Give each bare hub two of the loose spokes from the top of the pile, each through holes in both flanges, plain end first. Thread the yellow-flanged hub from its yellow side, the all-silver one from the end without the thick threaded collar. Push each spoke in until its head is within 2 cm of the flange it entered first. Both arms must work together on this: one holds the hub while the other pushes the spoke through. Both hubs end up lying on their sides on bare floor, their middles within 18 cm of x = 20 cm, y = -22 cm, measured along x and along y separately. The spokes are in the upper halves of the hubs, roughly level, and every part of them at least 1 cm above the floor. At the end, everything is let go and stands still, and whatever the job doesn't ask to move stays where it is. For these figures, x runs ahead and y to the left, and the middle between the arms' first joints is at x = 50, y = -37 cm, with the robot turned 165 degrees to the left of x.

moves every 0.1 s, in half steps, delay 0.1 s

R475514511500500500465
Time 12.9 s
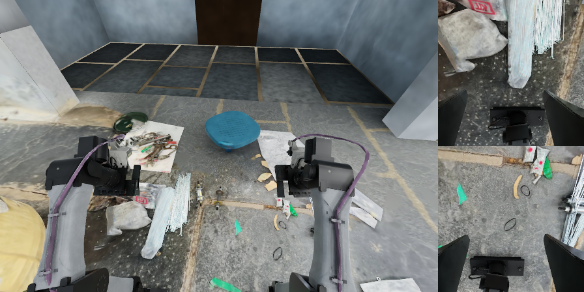C545 R559640331500587549600500500087 L413641332502589546600498499087

R450526521500500500465
R436532527501500501480
R435530525
R433528524501508501500
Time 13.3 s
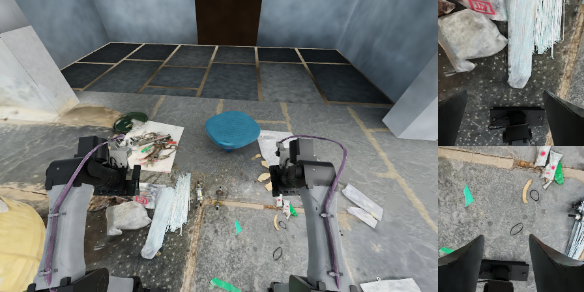C545 R551646335497588547600500505053 L413641332502589546600498499087

R435524522501508501500
R436526527500510503500
R436536529499510504500
R436540532496508504500
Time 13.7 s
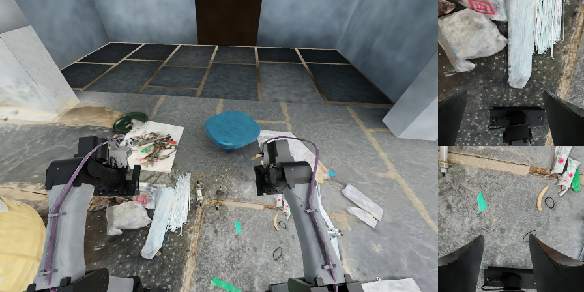C545 R539651339496588547600501506053 L413641332502589546600498499087

R435540531496506504500
R433540532497506506500
R433538529497504506500
R433540529494504506500
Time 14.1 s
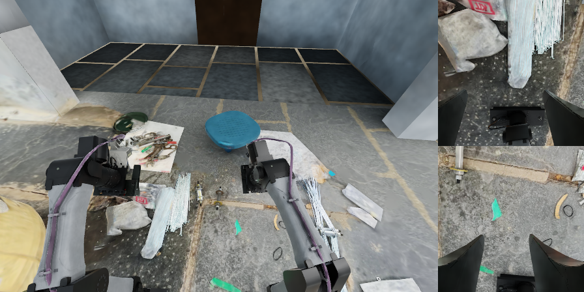C545 R528658344494589545600503506053 L413641332502589546600498499087

R431540532494504506500
R431538532496502507500
R429534534497502508500
R428528535499500510500
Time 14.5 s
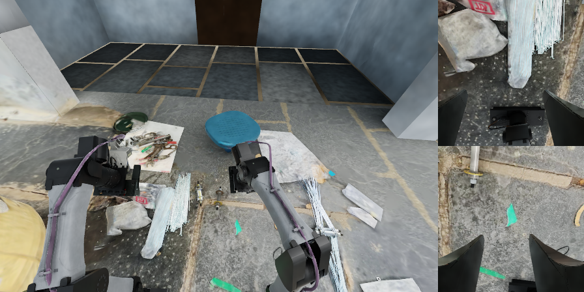C545 R517666348492591540600505508053 L413641332502589546600498499087

R426524537499500510500
R422522541499498513500
R416518544499498516500
R418518542499496516500
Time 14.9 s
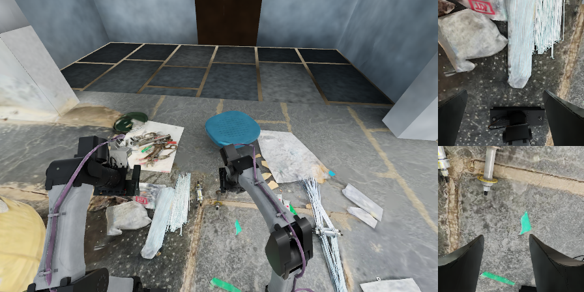C545 R508675352491593535599507509053 L413641332502589546600498499087

R415520539496494518500
R414522538494494520500
R415522539496494521500
R415526536496492521500
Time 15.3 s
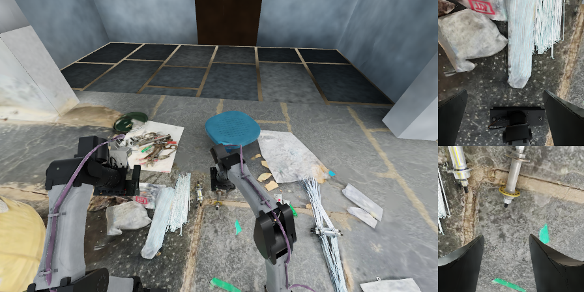C545 R497682357485595529599512511053 L413641332502589546600498499087

R415528534493492521500
R419524532493492521500
R436512524496494518500
R446510517496494516500
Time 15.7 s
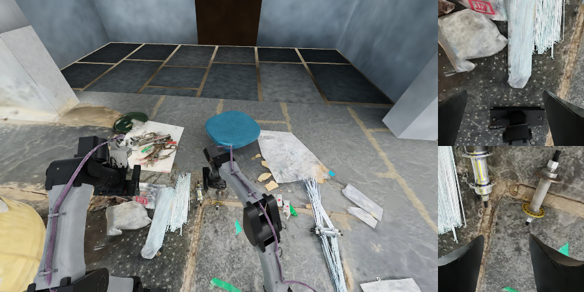C545 R487690362478595523597520514053 L413641332502589546600498499087

R452506517499494516500
R455510517497494514500
R459512513499496513500
R463506514500496511500
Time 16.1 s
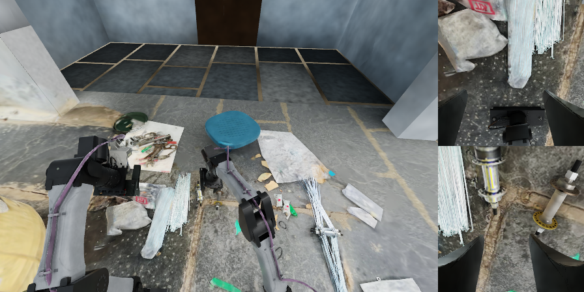C545 R483694363473595519596524515053 L413641332502589546600498499087

R465500513500496511500
R467500513501496510500
R469502511501496510500
R469502511501496510500
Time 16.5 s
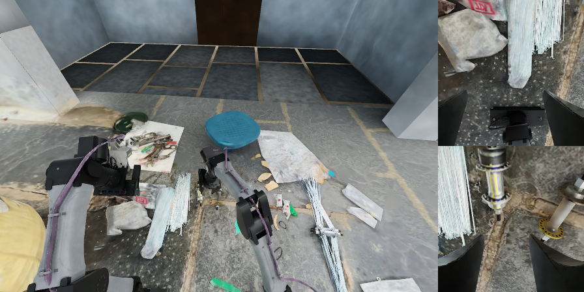C545 R480697364471594516595526516053 L413642332502589546600498499087

R467498513501496510500
R472494511503496508500
R475488511504498507500
R477486508504498507500
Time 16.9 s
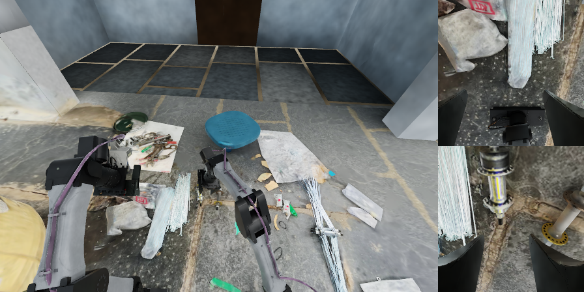C545 R479699365470594515595528516053 L413642332502589546600498499087

R477486508504498507500
R480488508504498507500
R480488508504498507500
R480488508504498507500
R480488508504498507500
R480488508504498507500
R483488506503498506500
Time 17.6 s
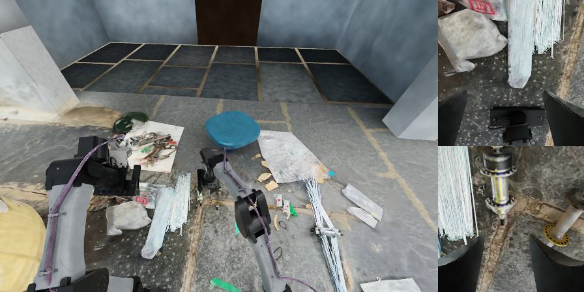C545 R478698365469594515594529517052 L413642332502589546600498499087

R487492504
R494498503
hold
hold
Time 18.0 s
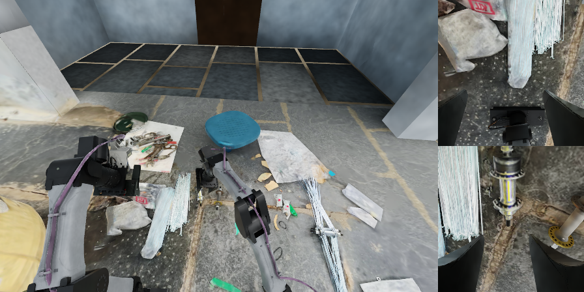C545 R476697366466593516593531518052 L413642332502589546600498499087

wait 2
R493520504
R489542508
R483558508
R483572503494502497500
R484572501493504496500
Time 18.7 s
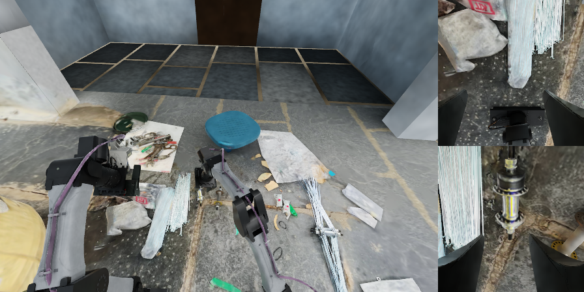C545 R473701369465591519593532519052 L413642332502589546600498499087

R489564500492504494500
R492552500494504494500
R496530504
R494516508
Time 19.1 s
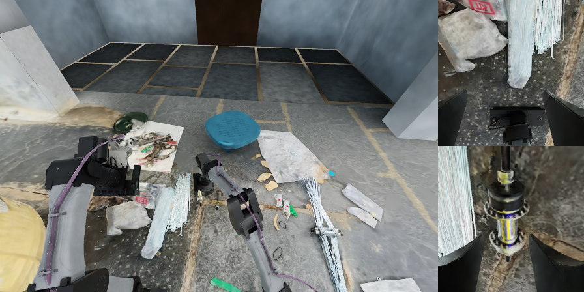C545 R471712369466593515593531517052 L413642332502589546600498499087

R496512510
R496516510
R496520507
R496520507
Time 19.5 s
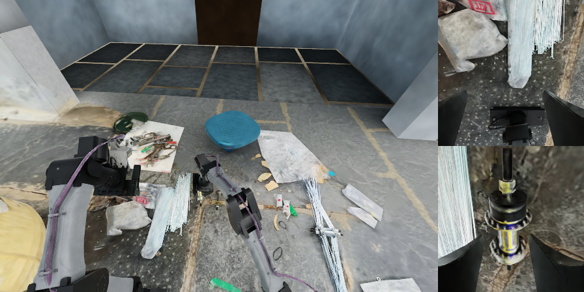C545 R470714370466593516593532517052 L413642332502589546600498499087

R496518510
R497514508
R499508507
R501508504
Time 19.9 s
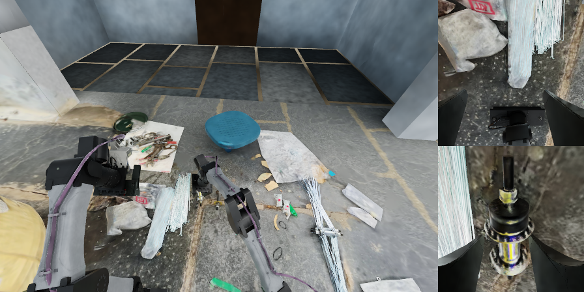C545 R469716371465592516593532517052 L413642332502589546600498499087

R503508503
R503508503
R504508501
R504508501
R504508501
R504510501
R504508501
R504508501
R504508501
R504508501
R504508501
R503508500
R503508500
R503508500
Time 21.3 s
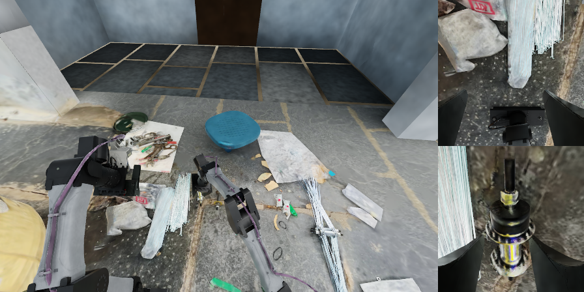C545 R468716371466592517593532517052 L413642332502589546600498499087

R503508500
R503508500
R503508500
R503508500
R503508500
R503508500
R503506500
R503506500499500499460
R503506500499500499460
R501502499499500501464
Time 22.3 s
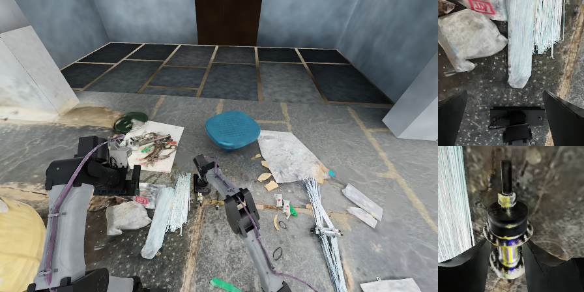C545 R469717371467593517594530516029 L413642332502589545600498499087

R500498497499498501478
R500498497499498501478
R500498497499498501478
hold
R499498496
R499498496
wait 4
R501486499499512499490
R504472499497526497490
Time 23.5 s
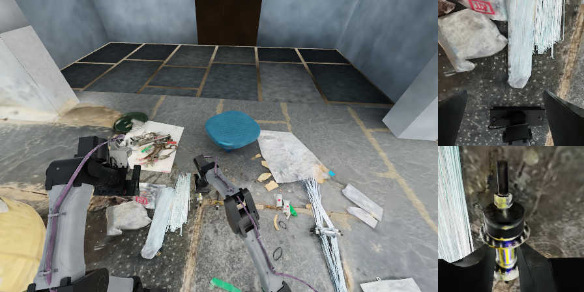C545 R469717371468593517594530516022 L413642332502589545600498499087

R507470499499540496490
R508466500499550493490
R514466497499556493490
R517464497500558492490
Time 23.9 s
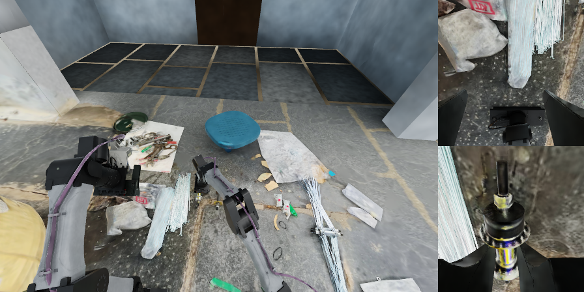C545 R468717371472594520596528501022 L413642332502589545600498499087

R521464496499560490490
R524464499500562489490
R525464500501562490490
R525466503504562490490
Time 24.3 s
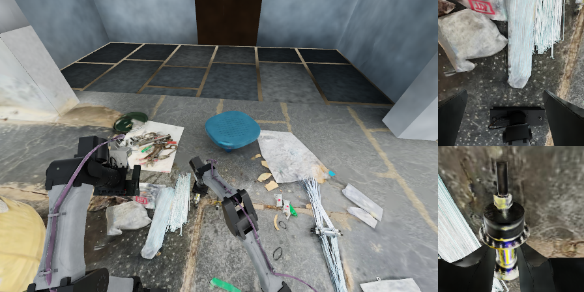C545 R469717371482595524594524475022 L413642332502589545600498499087

R525468503504562490490
R527472504503562489490
R527482504504560490490
R523492511506558492490
